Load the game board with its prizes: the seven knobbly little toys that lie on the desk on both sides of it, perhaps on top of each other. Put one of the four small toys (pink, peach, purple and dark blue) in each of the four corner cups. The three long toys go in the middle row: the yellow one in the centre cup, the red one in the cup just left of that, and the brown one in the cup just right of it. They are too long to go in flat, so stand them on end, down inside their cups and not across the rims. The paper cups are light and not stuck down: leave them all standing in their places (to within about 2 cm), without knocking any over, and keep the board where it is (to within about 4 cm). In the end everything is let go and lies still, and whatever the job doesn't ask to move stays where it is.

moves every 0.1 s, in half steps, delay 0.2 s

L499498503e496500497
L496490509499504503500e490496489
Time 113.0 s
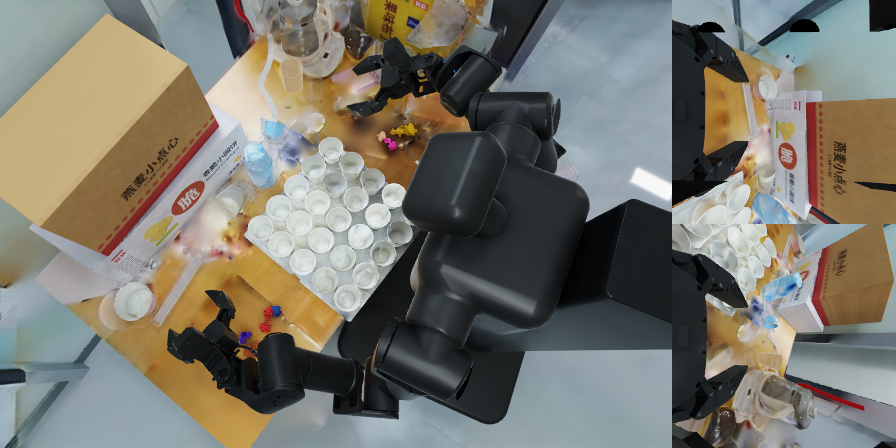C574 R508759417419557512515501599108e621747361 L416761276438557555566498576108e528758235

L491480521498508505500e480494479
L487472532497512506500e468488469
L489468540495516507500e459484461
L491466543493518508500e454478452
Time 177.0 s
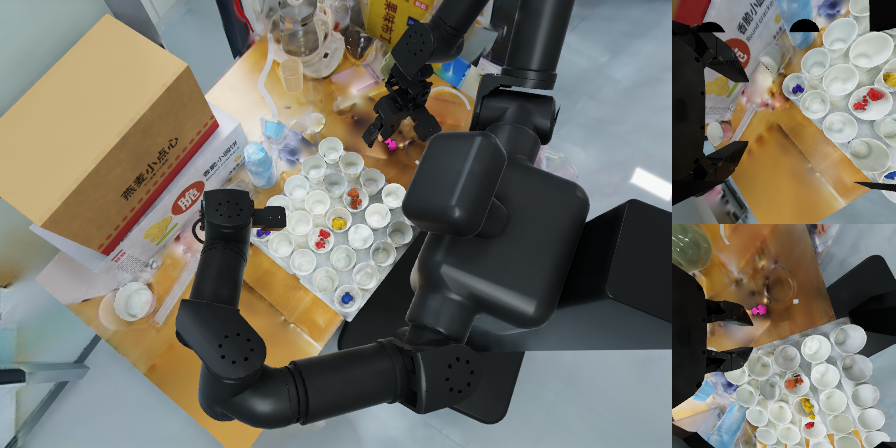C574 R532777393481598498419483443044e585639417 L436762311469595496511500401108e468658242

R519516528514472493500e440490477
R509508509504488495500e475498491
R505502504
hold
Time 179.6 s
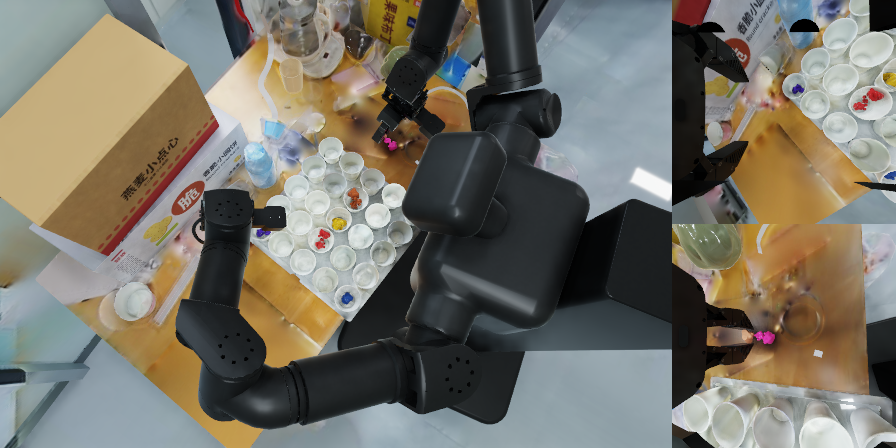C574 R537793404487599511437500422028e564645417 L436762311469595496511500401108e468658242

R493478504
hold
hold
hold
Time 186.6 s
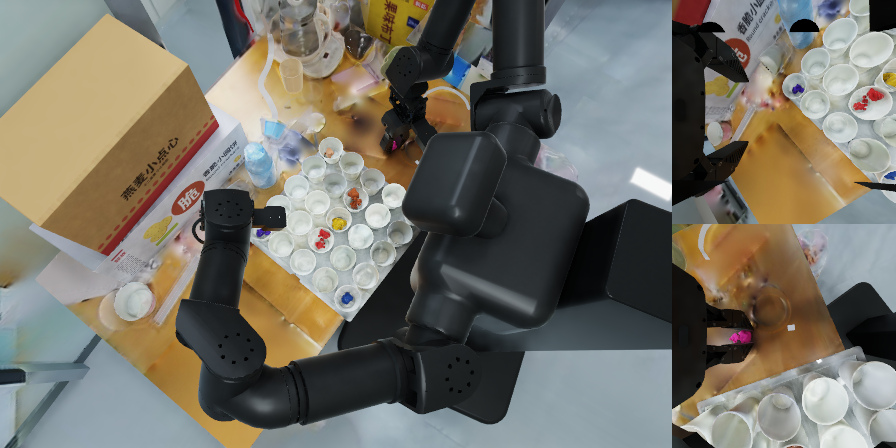C574 R545797396500600499414500449025e576653424 L436762311469595496511500401108e468658242

R498486501
R500472500
R498438501
R499412503
R494438506
R494478506
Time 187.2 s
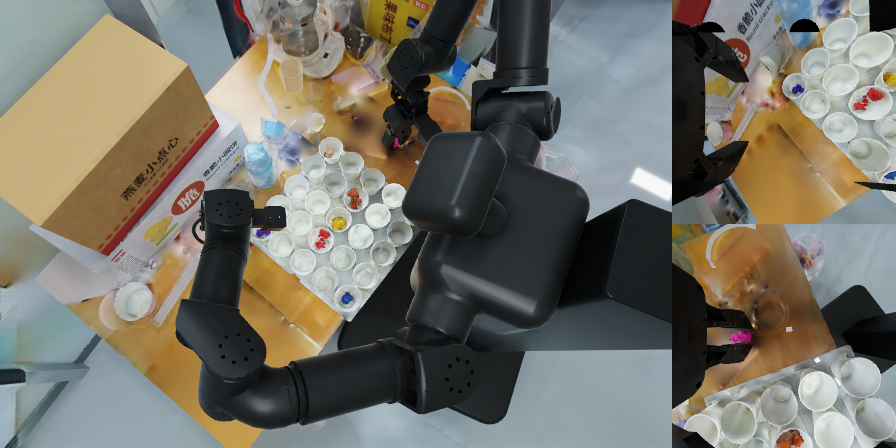C574 R546789395501600498414500449025e577647421 L436762311469595496511500401108e468658242

hold
hold
hold
R503484494493504499490
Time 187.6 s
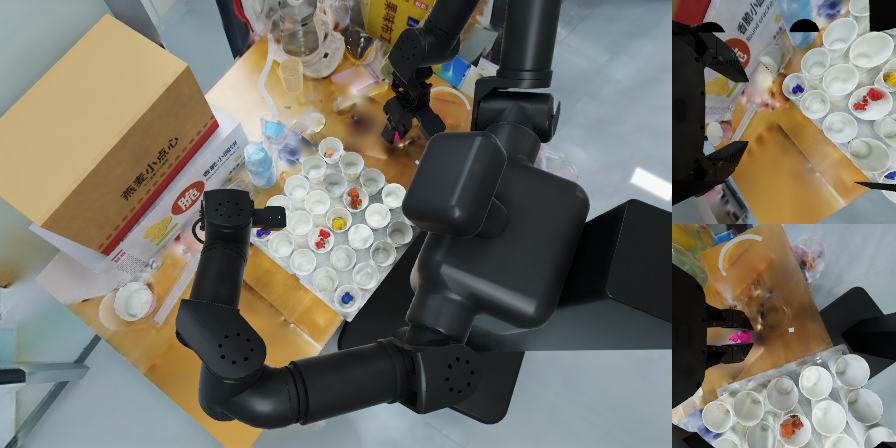C574 R545784396500600499414500449025e580640418 L436762311469595496511500401108e468658242

R502466487485510497490
R500456475479516495490
R504452457477520494490
R509462443478518496490
R510474443480514497490
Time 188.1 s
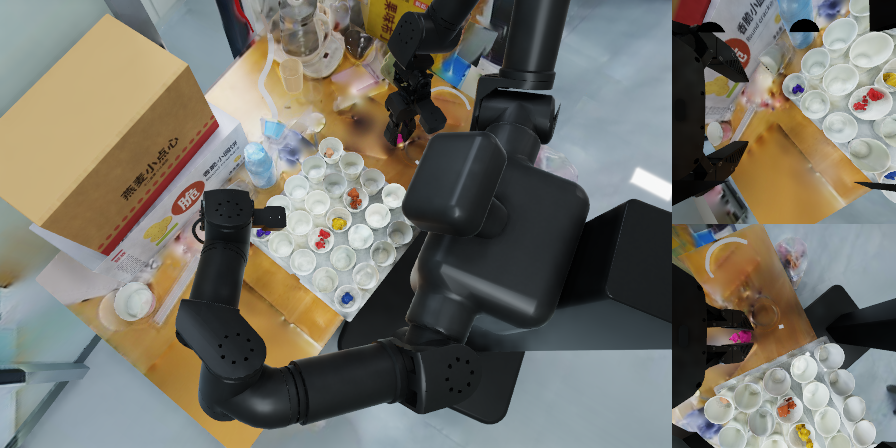C574 R547777390503599486410497457025e584637416 L436762311469595496511500401108e468658242

R513480439482512496490
R511484435482512496490
R513486430480514497490
R516488428480514497490
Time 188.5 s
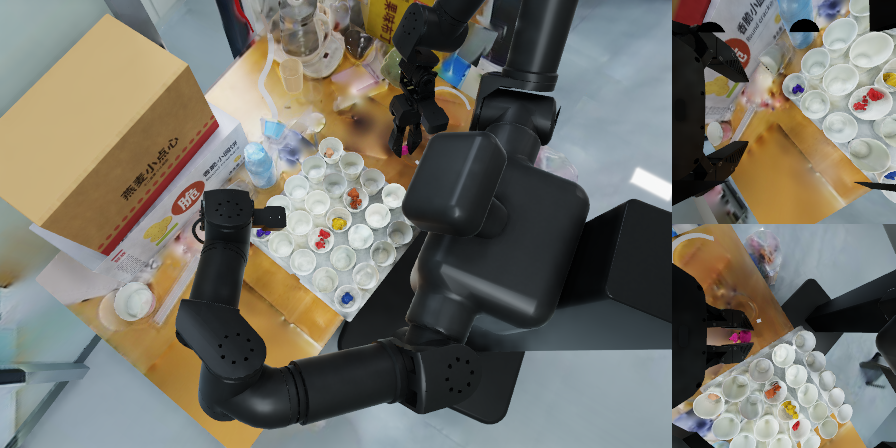C574 R549771378504596471405495468025e587635415 L436762311469595496511500401108e468658242

R512492458489506497490
R509496457487508498490
R511496440482512496490
R517496430479512495490
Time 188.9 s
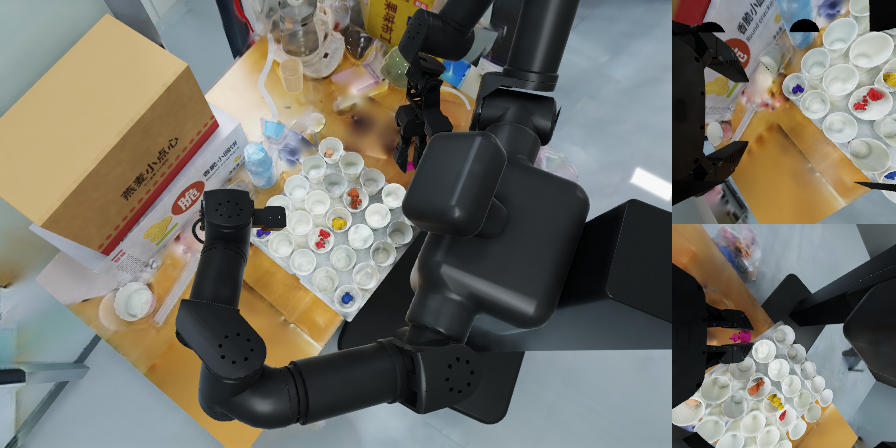C574 R551769366503592460403493476025e589637416 L436762311469595496511500401108e468658242

R515498431478514493490
R516500428476518493490
R514502445481514494490
R514506450478514493490
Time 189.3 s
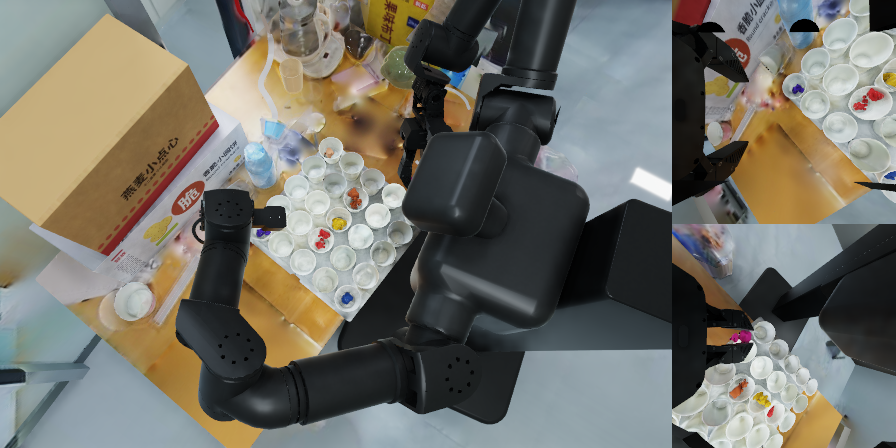C574 R554768352502585447401494487025e590642419 L436762311469595496511500401108e468658242

R512508446474518493490
R510514454471520493490
R509516466471518493490
R507528483484512495490
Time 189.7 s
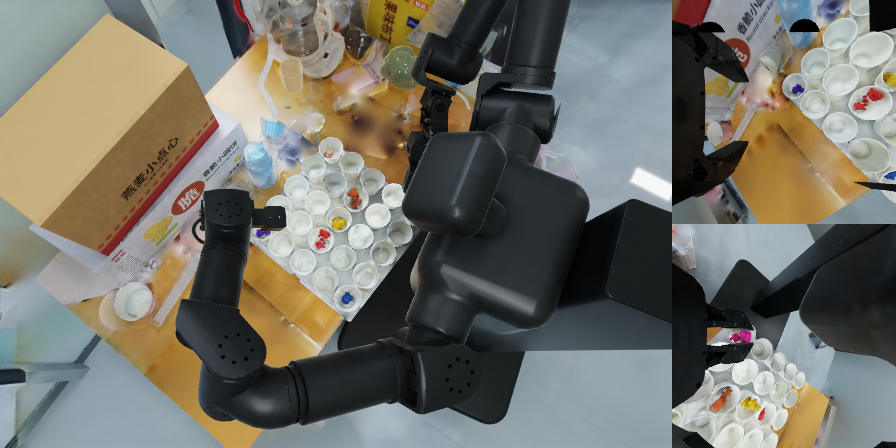C574 R556769341498574433400497500025e592652424 L436762311469595496511500401108e468658242

R506540490494506497490
R502538495
R499536498
R500532500
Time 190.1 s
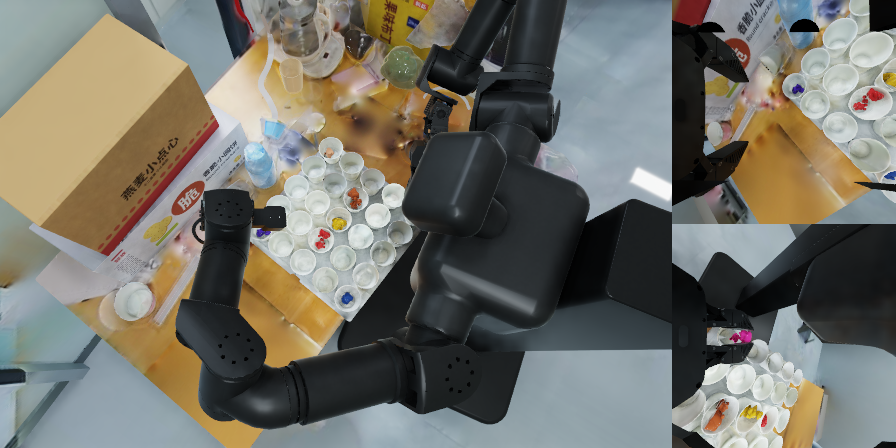C574 R557775337495567426400500507025e596665427 L436762311469595496511500401108e468658242

R500528500
R500522500
R499520503
R501512502500500500514
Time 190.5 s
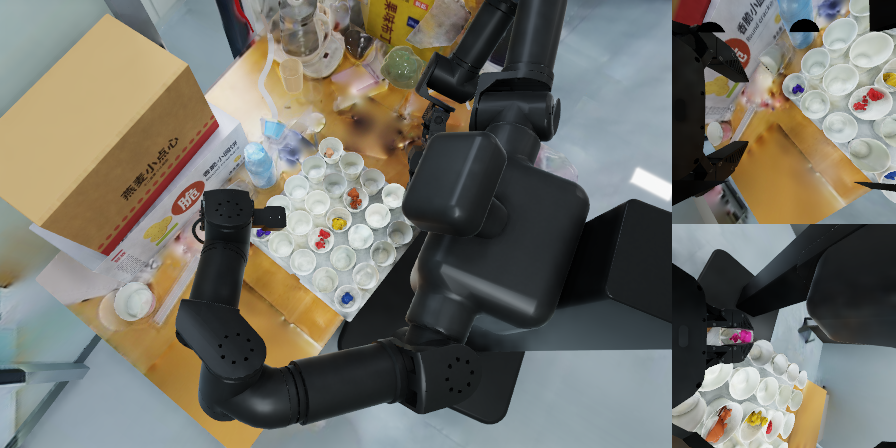C574 R557781337495567426400501507025e600673428 L436762311469595496511500401108e468658242

R501504502500500500507
R501490502
R499482503
R500458500
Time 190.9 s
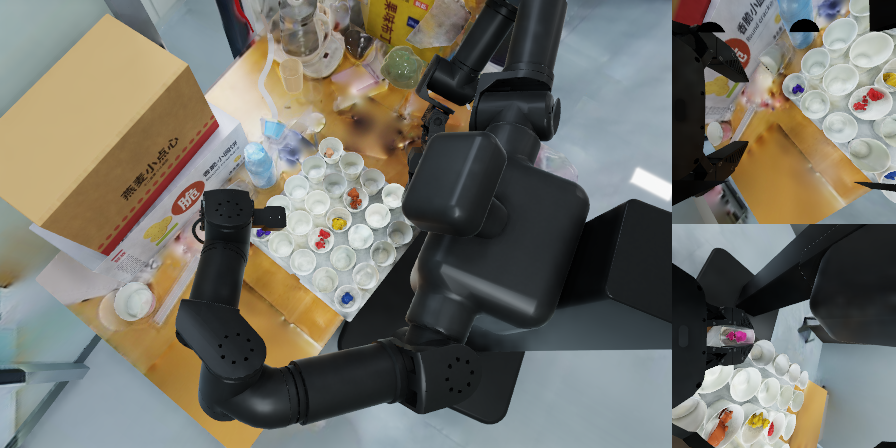C574 R557782337495566425400501508030e601674428 L436762311469595496511500401108e468658242

R500438500
R504436503503498501540
R504440503503498501540
R503466501500500500540
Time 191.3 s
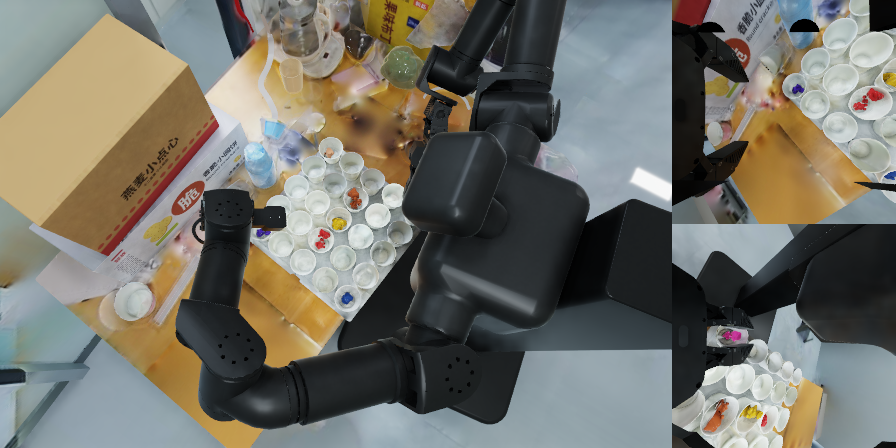C574 R557772337494566425400500508035e596664427 L436762311469595496511500401108e468658242

R499492503500500500540
R501500502500500500538
R499500503500500500526
R501502502500500500513
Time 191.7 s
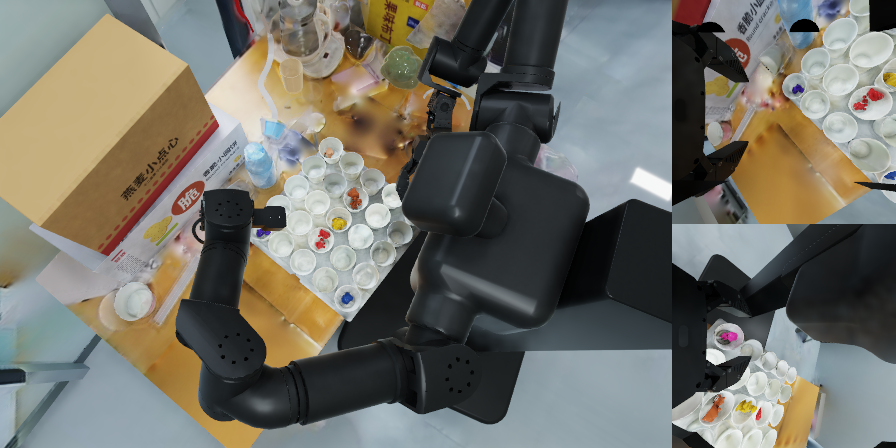C574 R557766337494566425400500508087e593654425 L436762311469595496511500401108e468658242

hold
hold
hold
hold
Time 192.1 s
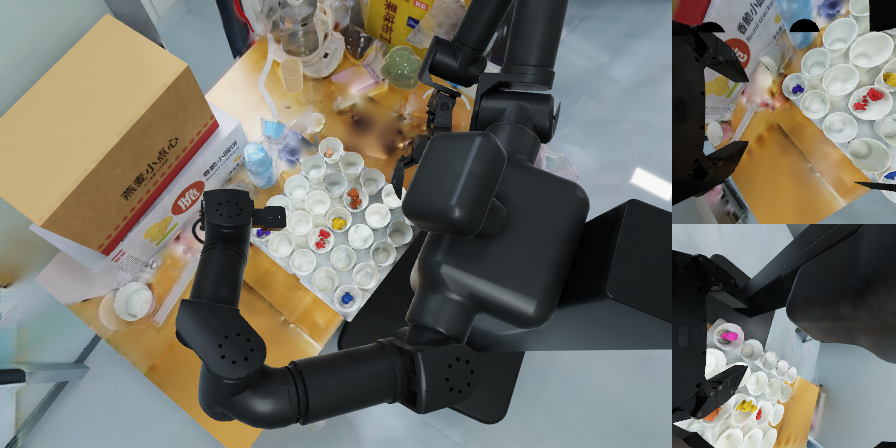C574 R557767337494566425400500508108e593654424 L436762311469595496511500401108e468658242

R505498509e503492496
R519496535501498502500e511476490
R537490571e524458481
R556482593e537448471
R567474593e543446466
R565470576504504498500e541456467
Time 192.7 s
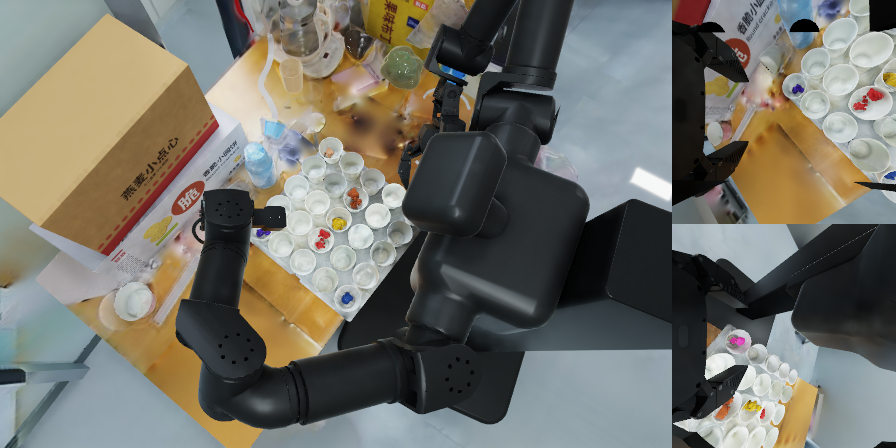C574 R563764346495566425400499506108e596649422 L436762311469595496511500401108e468658242

R546478548e531470477
R518492522e513488491
R504498507
hold
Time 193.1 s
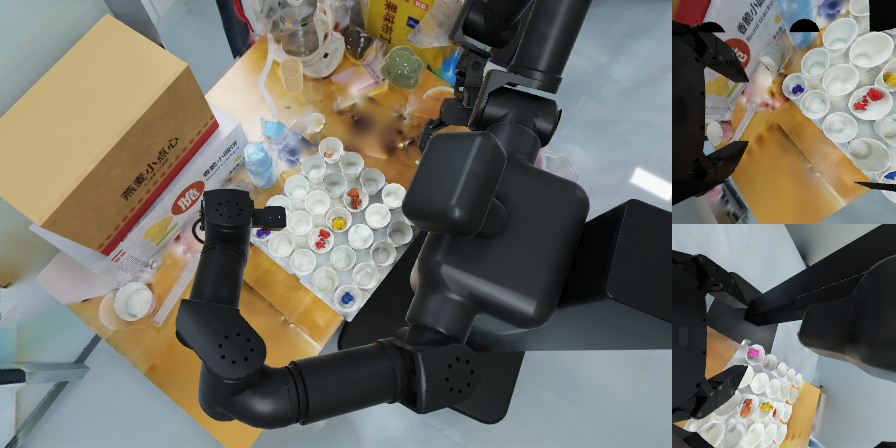C574 R574759358494567426400500508108e602642417 L436762311469595496511500401108e468658242

hold
hold
hold
hold
